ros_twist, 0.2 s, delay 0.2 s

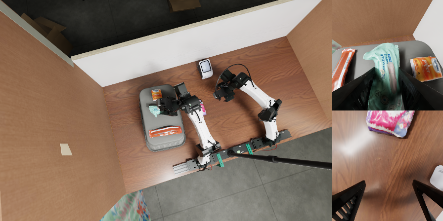R 410 -26 128, -3 14 -99, 98 21 0, 92. L 385 429 332, 16 75 -64, 98 -22 -2, 47. Camera 183 463 1190, 21 -7 -97, -29 -96 0

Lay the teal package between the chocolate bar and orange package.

right_twist: {linear: {x: 0.000, y: 0.000, z: 0.000}, angular: {x: 0.00, y: 0.00, z: 0.00}}
right_gripper: {position: 0.093}
left_twist: {linear: {x: 0.006, y: 0.000, z: -0.037}, angular: {x: 0.00, y: 0.00, z: -0.02}}
left_gripper: {position: 0.043}
